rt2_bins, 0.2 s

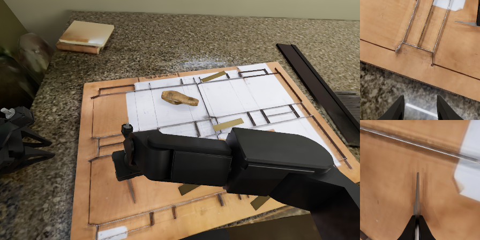R 391 215 34, -13 39 -91, 29 -87 -41, 4. L 437 389 129, 23 -45 -86, -88 -47 1, 33. Camera 284 110 506, 50 -11 -86, -9 -99 8

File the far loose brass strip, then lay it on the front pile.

0 128 128 128 128 128 128 255 128 128 128 128 128 128 168
